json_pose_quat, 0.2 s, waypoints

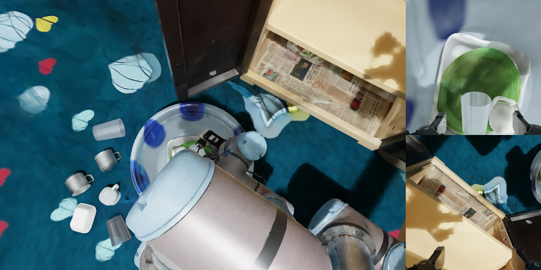R 376 -274 622, 47 3 -88, -2 100 3, 87. L 360 177 127, 8 35 -93, -14 93 34, 87. Camera 209 219 1101, 24 -4 -97, -14 -99 0
{"right": {"position": [0.376, -0.274, 0.622], "rotation": [0.243, -0.007, 0.970, 0.015], "gripper": 0.087}, "left": {"position": [0.360, 0.177, 0.127], "rotation": [0.053, -0.062, 0.981, 0.175], "gripper": 0.087}}

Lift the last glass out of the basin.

{"right": {"gripper": 0.088}, "left": {"position": [0.365, 0.183, 0.104], "rotation": [0.052, -0.063, 0.981, 0.175], "gripper": 0.088}}
